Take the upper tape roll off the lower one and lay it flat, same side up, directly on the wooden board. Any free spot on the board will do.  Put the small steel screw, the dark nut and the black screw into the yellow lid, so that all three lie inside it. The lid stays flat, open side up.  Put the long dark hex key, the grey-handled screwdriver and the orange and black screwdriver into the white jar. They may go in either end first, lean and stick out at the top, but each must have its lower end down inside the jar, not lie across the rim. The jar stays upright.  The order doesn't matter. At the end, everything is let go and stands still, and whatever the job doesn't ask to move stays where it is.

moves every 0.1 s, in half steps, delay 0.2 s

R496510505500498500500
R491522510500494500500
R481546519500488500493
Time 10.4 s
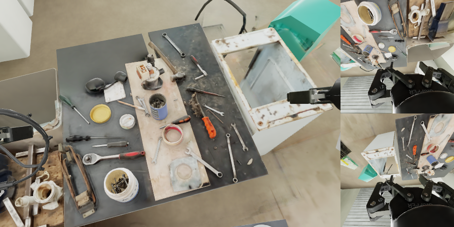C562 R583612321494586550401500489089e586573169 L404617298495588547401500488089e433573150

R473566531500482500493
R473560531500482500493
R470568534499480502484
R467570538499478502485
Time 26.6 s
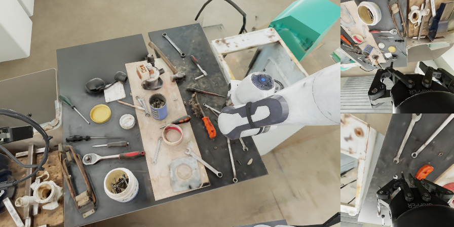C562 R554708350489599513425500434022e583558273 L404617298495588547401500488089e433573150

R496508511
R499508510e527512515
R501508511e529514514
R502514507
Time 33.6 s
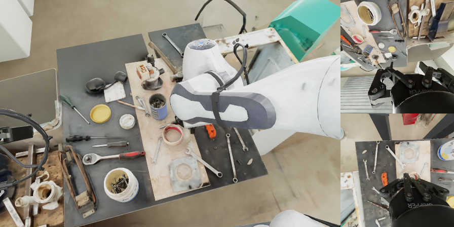C562 R516675321502597474401498484004e574549255 L404617298495588547401500488089e433573150

R431460455477534495497
R426460451473536498497
R429462454473534498497
R427462451473536500497
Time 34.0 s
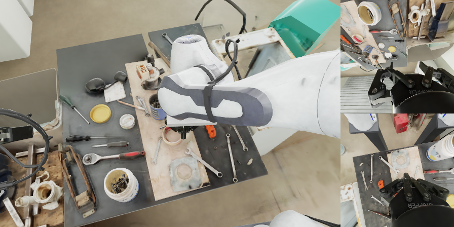C562 R508670315500594466400499497004e574549255 L404617298495588547401500488089e433573150

R424462448473536500497
R429464452475534498497
R430464450475534498497
R426462449475534498497
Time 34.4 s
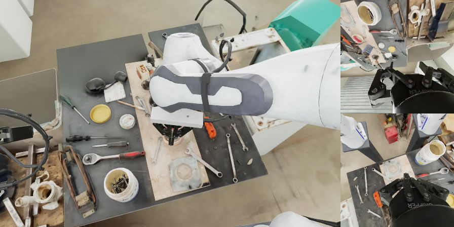C562 R498666307492589455401497512004e576551259 L404617298495588547401500488089e433573150

R432466451475532498497e522512530
R430466450475532498497e524512531
R427464447474534502497
R433466453476532503497
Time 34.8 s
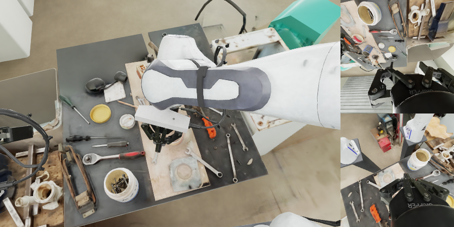C562 R486661299482582446404498528004e576551261 L404617298495588547401500488089e433573150

R433468455475534505497
R431472453475536505497
R437478454478534503497
R436482450478534503497e528508517
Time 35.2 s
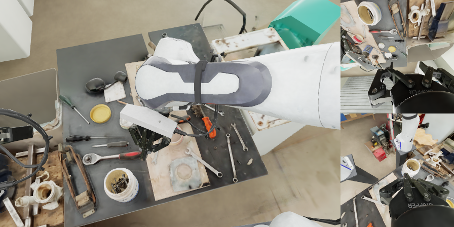C562 R475655291470574440409497542004e577552262 L404617298495588547401500488089e433573150

R433482447477534505497e531508521
R439482449477532505497
R439486447477532507497
R443488450477530507497
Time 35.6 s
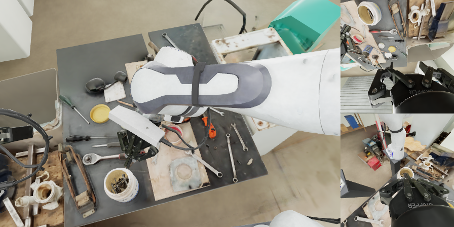C562 R464652284457566439416496555004e578552262 L404617298495588547401500488089e433573150

R448492454479528506497
R462494462482522503497
R467498466484520503497
R470500469484518503497
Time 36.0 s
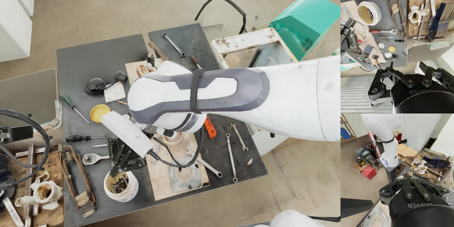C562 R456651278446559440424497565004e580553264 L404617298495588547401500488089e433573150

R472500470487516502497
R474502471489512503497
R477500474489510503497
R479500474491508501497
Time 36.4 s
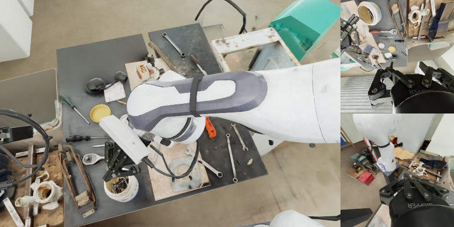C562 R452651276441555441429498570004e581553266 L404617298495588547401500488089e433573150

R482502477491508501497
R481504479493508502497
R485506481493508502497
R488506484495504503497
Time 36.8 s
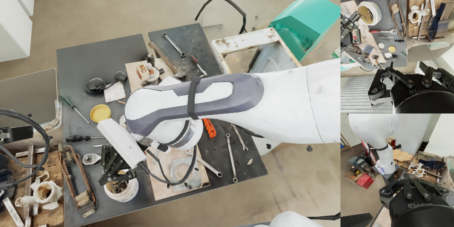C562 R450651274438553442431499573004e581554267 L404617298495588547401500488089e433573150

R494504487
R497502491
R496500492
R496500492
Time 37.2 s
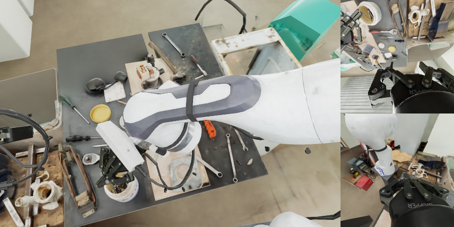C562 R448652273437552442433499574004e581555269 L404617298495588547401500488089e433573150

R496502492
R499502491
R500502494
R501500496
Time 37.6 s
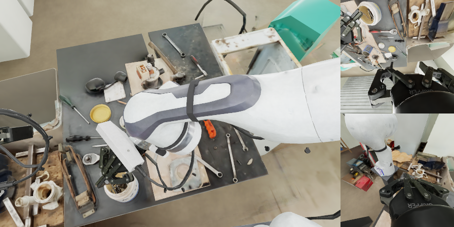C562 R448652272436551442433499574004e581556270 L404617298495588547401500488089e433573150

hold
hold
hold
hold
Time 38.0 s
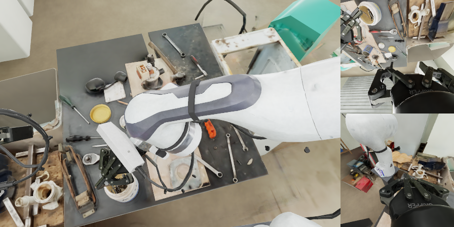C562 R448652272435550442433500574004e582556271 L404617298495588547401500488089e433573150

hold
R503514503
R507526504
R510552507
R513572511
R515582513
R513578511
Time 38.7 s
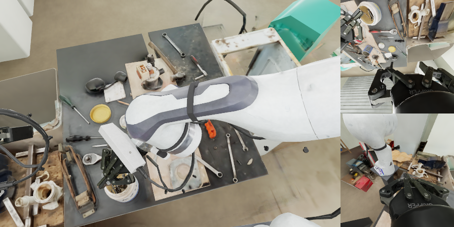C562 R449656273436551443433500575004e582557272 L404617298495588547401500488089e433573150

R508558509
R504546508e509544556
R501538509e511542550
R501530511
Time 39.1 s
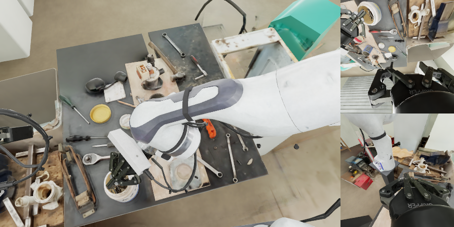C562 R451667274436552443433500574004e580562279 L404617298495588547401500488089e433573150

R499526510
R501524511
R501522511
R499520510e508526526
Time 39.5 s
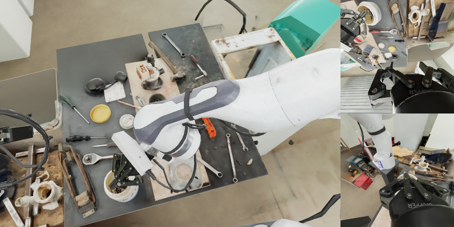C562 R452673274436550442433501574004e581567285 L404617298495588547401500488089e433573150

R499512510e512524523
R497512510
R499514510
R501512511
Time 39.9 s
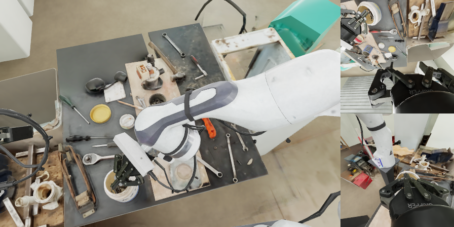C562 R452675274436551442432499574004e581569287 L404617298495588547401500488089e433573150

R501510511
R499504508e506510508
R499502508e506508506
R499500508
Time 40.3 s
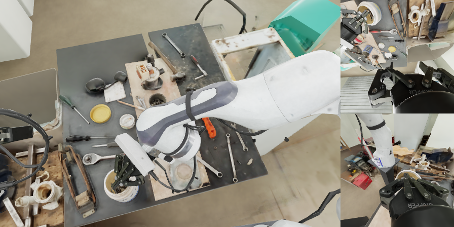C562 R452677275436550442432499574004e582571290 L404617298495588547401500488089e433573150

R499500508
R499498508
R499498508
R500496506
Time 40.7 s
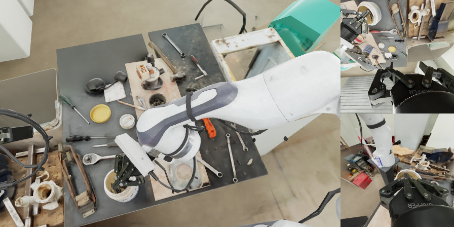C562 R452677275436550442432499574004e583572290 L404617298495588547401500488089e433573150

R500496506
R501496504
R499498502
R500498500
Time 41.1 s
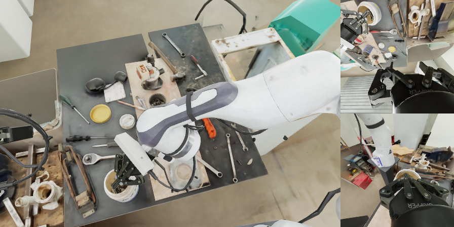C562 R452677275436551442433500574004e583572290 L404617298495588547401500488089e433573150

hold
hold
R501498498498500499514
R500496500498500499510
R500496500500500500510
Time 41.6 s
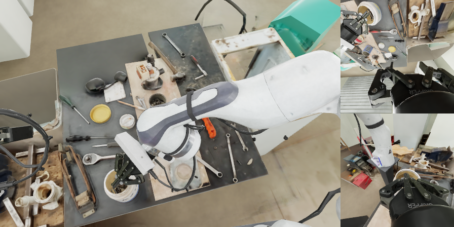C562 R452677276436551442433500574004e583572290 L404617298495588547401500488089e433573150

hold
R506492502e514504502
R511486506e521500499
R520474515
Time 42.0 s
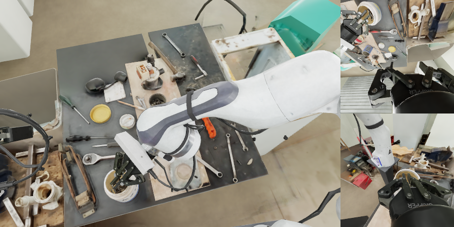C562 R452677276436551442433500574013e584572290 L404617298495588547401500488089e433573150

R529466522
R531460535501506496500
R530460545505510491500
R516470556512518481506
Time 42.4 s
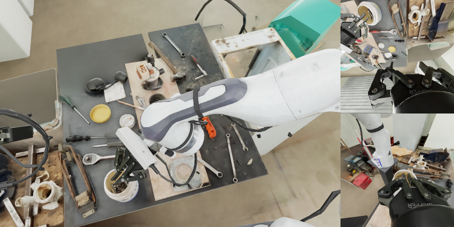C562 R454671280434549443434499575013e587571289 L404617298495588547401500488089e433573150

R505482563517524474506
R490500570524530466514
R479512577526536460509
R472532579526538458515
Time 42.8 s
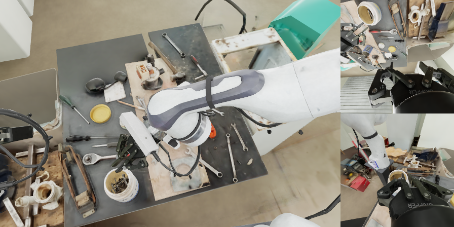C562 R454666289431552450442501581019e590568285 L404617298495588547401500488089e433573150

R468546580526538460508
R475542563521528469507e410466458
R478546562519526473500e420484474
R480550567517526474500
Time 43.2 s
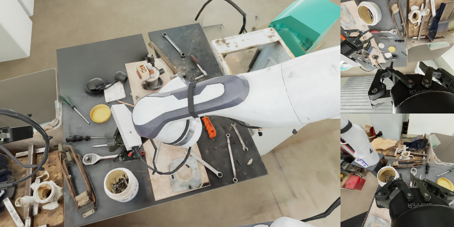C562 R450670299433567467457503590034e580563280 L404617298495588547401500488089e433573150

R484552568514526475500
R481556572514526475500
R475554572514526475500
R470554566511526480500e503580583
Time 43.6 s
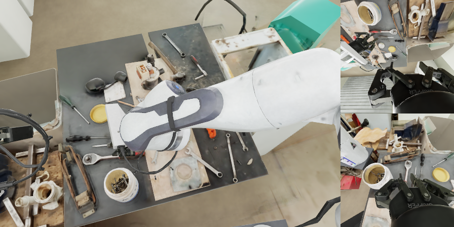C562 R448680308441578480471503596034e571564282 L404617298495588547401500488089e433573150

R466566565507526485500e511604602
R465572562506524489500e512616605
R465574558505524491500e510618600
R469566549502520494500e505606582
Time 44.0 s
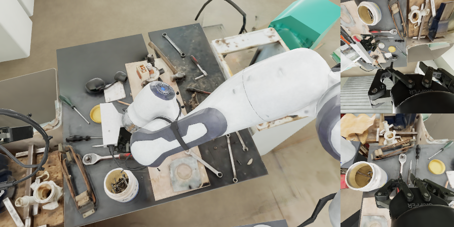C562 R446686314448585489480500598034e571572289 L404617298495588547401500488089e433573150

R474562540502514494500e500592565
R479550533499508496500
R480534523
R484520518503502497500
